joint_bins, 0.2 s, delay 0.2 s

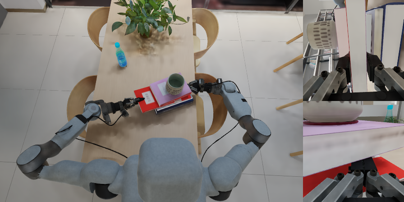R joints -6 45 -45 53 79 23 -80, 546 -118 106, 7 100 1, 100 -7 -1, 0. L joints 23 -14 35 -106 36 -37 -17, 438 108 126, 36 -92 -17, -6 15 -99, 20. Camera 5 33 1141, 39 2 -92, 2 -100 -1

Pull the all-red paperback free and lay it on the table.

128 128 128 128 128 128 128 0 127 132 127 127 128 125 128 0
